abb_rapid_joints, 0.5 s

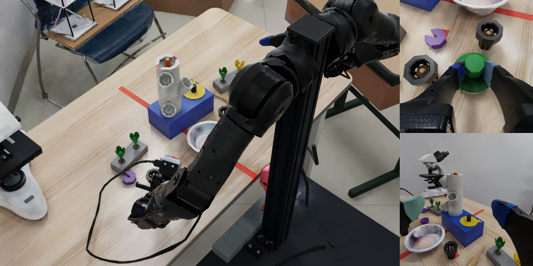R joints -18 53 -24 70 19 26 82, 230 -197 229, 69 69 24, 71 -71 1, 90. L joints -15 -47 56 46 3 -31 -54, 201 176 44, 30 -81 -50, -94 -34 0, 24. Camera -372 735 1126, 45 -50 -74, -74 -67 0
T_ROB_R: MoveAbsJ [-17.9,53.4,-23.9,70.2,19.0,26.1,82.3], vmax, fine, tool0;
T_ROB_R: g_MoveTo 89.6;
T_ROB_L: MoveAbsJ [-15.5,-47.1,56.1,46.1,3.4,-31.0,-54.4], vmax, fine, tool0;
T_ROB_L: g_MoveTo 23.8;

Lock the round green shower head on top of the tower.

T_ROB_R: g_MoveTo 90.0;
T_ROB_L: MoveAbsJ [-5.3,-64.3,46.2,81.1,-20.1,-31.7,-28.4], vmax, fine, tool0;
T_ROB_L: g_MoveTo 0.0;
